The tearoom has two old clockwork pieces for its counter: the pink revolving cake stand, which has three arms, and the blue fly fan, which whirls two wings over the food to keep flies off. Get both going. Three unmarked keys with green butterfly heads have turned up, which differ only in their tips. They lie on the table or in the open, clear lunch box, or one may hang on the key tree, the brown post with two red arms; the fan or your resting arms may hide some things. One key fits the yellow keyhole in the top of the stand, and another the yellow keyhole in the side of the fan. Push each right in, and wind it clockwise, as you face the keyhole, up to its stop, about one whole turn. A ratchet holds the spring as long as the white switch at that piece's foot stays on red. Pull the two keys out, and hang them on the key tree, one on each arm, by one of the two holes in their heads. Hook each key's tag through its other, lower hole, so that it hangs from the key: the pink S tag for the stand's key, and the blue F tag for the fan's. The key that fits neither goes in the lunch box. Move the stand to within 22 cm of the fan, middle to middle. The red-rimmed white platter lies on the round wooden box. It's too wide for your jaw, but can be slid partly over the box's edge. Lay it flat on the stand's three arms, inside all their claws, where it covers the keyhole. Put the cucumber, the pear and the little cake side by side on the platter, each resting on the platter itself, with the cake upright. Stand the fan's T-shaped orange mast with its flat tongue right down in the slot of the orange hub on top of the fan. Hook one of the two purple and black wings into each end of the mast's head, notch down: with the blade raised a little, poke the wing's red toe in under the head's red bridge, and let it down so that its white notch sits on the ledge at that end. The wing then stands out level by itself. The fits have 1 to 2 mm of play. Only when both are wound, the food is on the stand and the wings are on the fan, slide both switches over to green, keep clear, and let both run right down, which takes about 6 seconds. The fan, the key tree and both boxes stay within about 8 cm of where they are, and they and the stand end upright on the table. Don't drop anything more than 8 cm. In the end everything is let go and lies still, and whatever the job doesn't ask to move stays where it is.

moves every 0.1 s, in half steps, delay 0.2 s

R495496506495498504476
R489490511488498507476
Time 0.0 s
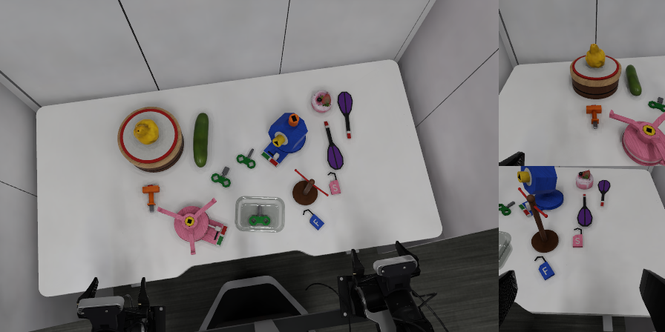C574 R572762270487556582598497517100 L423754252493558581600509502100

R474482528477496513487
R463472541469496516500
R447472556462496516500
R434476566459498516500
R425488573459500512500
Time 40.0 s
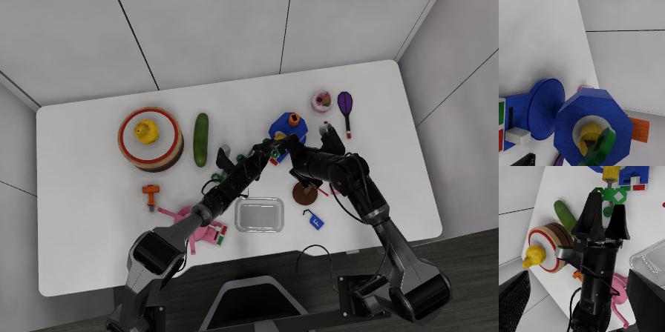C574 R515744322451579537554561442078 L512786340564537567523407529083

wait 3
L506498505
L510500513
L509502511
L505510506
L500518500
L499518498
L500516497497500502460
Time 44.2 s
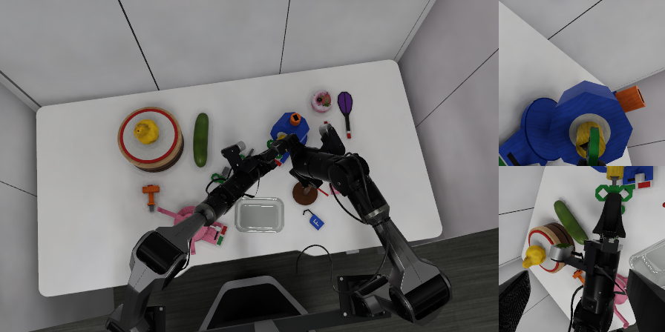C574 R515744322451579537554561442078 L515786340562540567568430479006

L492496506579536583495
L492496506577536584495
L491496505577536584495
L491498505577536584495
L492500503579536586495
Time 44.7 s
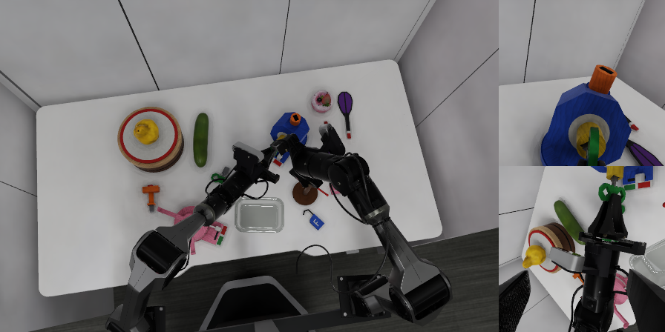C574 R515744322451579537554561442078 L515786340559539570579489439006

L491502505579536586495
L491502505579536586495
L491504505577536584495
L489504506576536586495
L489504506576536586495
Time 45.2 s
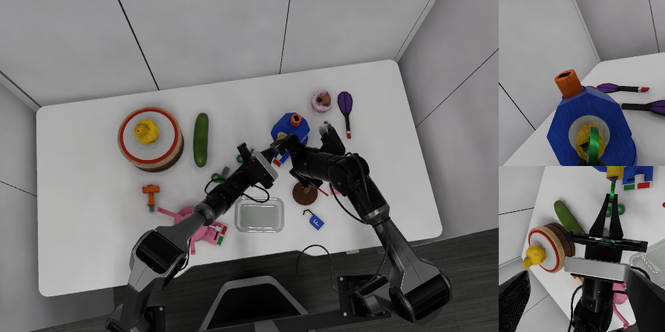C574 R515744322451579537554561442078 L515786340558536573548557433006

L489504506572534581495
L491504505567532577495
L491504505556528566495
L490506503547522555495
L490506503537518545495
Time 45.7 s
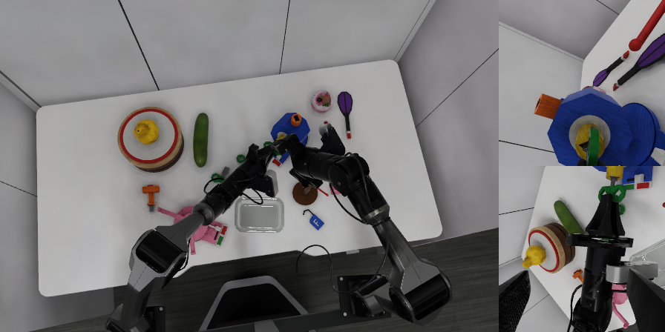C574 R515744322451579537554561442078 L515787340559532574498592461006

L491506505533516540495
L491506505531514537495
L491506505531514537495
L490506503531514537495
L490506503530514535495
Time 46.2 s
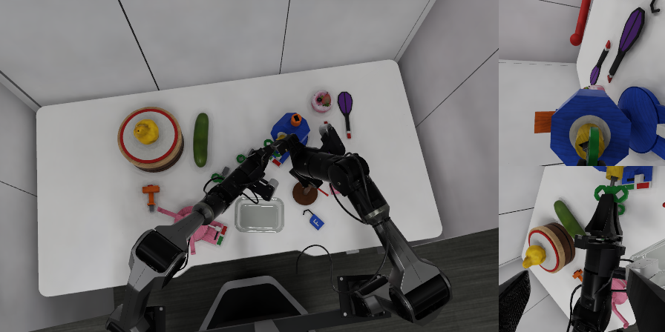C574 R515744322451579537554561442078 L515787340560531574475595481006

L491506505526512533495
L491506505524512532495
L491506505518508524495
L490506503513506517495
L491506502503502508495
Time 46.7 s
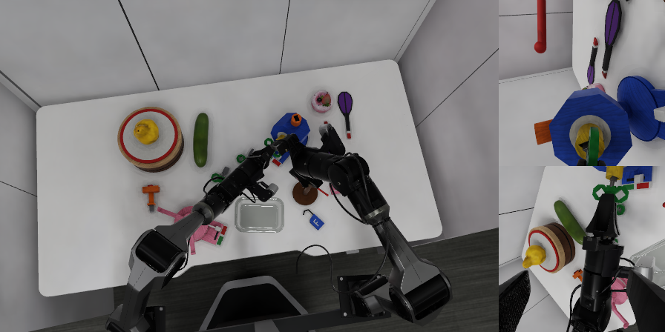C574 R515744322451579537554561442078 L515787340561530574462592494006

L491506502496498498495
L491506502486494488495
L493506500480490480495
L493508500477488477495
L493506500476488475495
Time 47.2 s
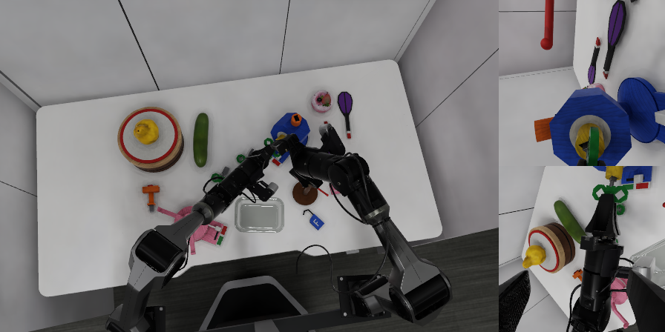C574 R515744322451579537554561442078 L515787340561530574469594486006

L491506502481490482495
L491506502485492487495
L491506502494496495495
L491506502
L491506502
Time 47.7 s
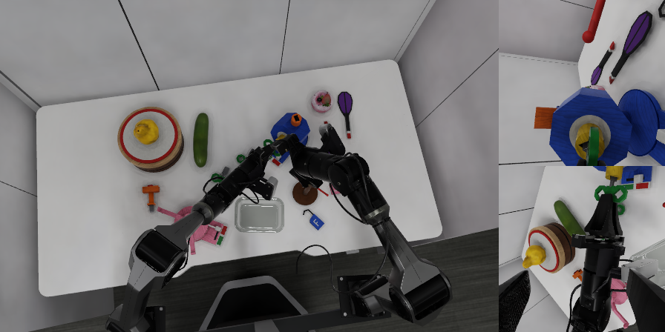C574 R515744322451579537554561442078 L515787340560531574485595472006

L491506502
L491506502
L491506502
L494506502
L496506501
L497504500
L496504501
L496504501
L496504501
L497504500
L497504500
L497504500
L496504501
R516492485506494495500 L491502495
R531486471513488490500 L486500488
R561478438525476481500 L480496480
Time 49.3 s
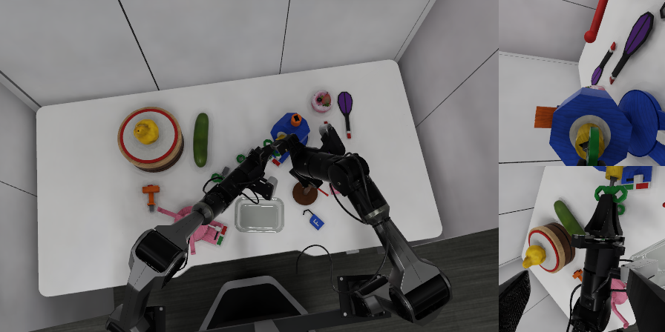C574 R515744321451579538554561443078 L514787340560531574485595472006

R585478414535468470500 L477494477
R606486396544460462500 L474490469
R614494385547458456500 L470488465
R616518378548456451500 L467484460
R615538377548456448500 L471472462
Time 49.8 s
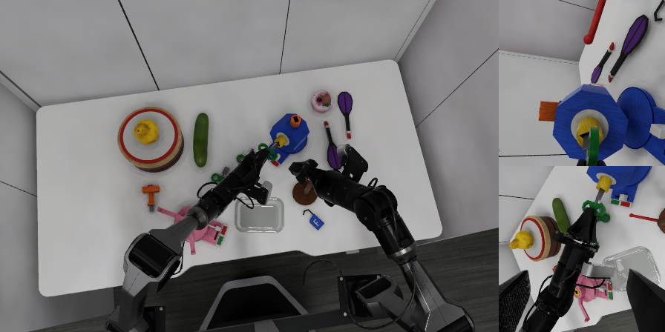C574 R534738301456575549577560478078 L508787334559534573484594469006

R606554388544460446500 L495432481506496488495
R594562400541462448500 L517404499507492477495
R576560424534470456500 L552376505497484454495
R561558441528474461500 L580358502488480436495
R542544463520482470500 L606354487470478412495
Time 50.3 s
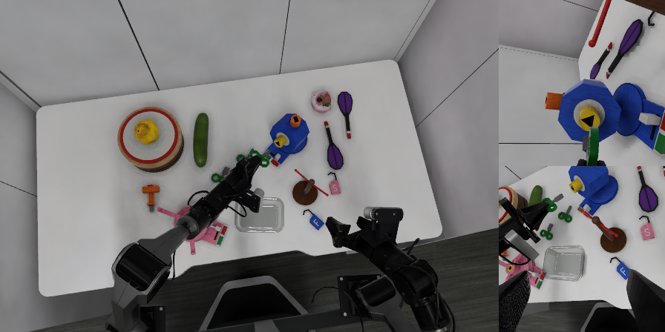C574 R552746280463571561592536514078 L507778331558530576493595468006

R531534474513488477500 L615356472456478397495
R516522488507494487500 L605364462444478384495
R509514495502498493500 L593372457436478378495
R503508498 L590428446425478386495
R500506500 L591476438418480394495
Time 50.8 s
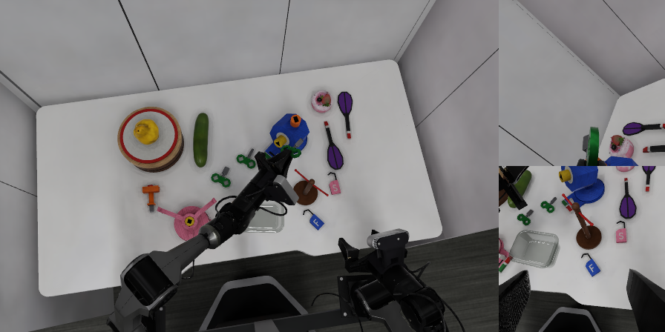C574 R559752275468569565595521524078 L528754327557515580557564448006

R502506499 L590542431424486424495
R503506500 L588588427431492450495
R503506500 L578608428445498474495
R503506500 L571610428453502485495
R503506500 L560596431464504492495
